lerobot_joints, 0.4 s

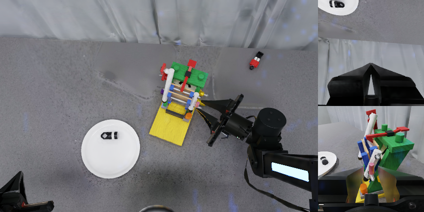R joints -2 121 44 55 -52 163, 435 -128 134, 59 77 -25, 79 -61 -3, 27. L joints 7 34 35 -35 0 0, 246 281 281, 80 10 -59, -12 99 1, 0. Camera 235 0 768, 31 -1 -95, -2 -100 0
{"right_j1.pos": -1.9, "right_j2.pos": 121.3, "right_j3.pos": 44.4, "right_j4.pos": 55.3, "right_j5.pos": -51.9, "right_j6.pos": 162.8, "right_grip.pos": 32, "left_j1.pos": 6.8, "left_j2.pos": 34.1, "left_j3.pos": 34.6, "left_j4.pos": -34.8, "left_j5.pos": -0.1, "left_j6.pos": -0.2, "left_grip.pos": 0}

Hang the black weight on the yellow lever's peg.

{"right_j1.pos": -4.7, "right_j2.pos": 118.9, "right_j3.pos": 41.8, "right_j4.pos": 54.5, "right_j5.pos": -54.7, "right_j6.pos": 160.8, "right_grip.pos": 34, "left_j1.pos": 6.8, "left_j2.pos": 34.1, "left_j3.pos": 34.6, "left_j4.pos": -34.8, "left_j5.pos": -0.1, "left_j6.pos": -0.2, "left_grip.pos": 0}
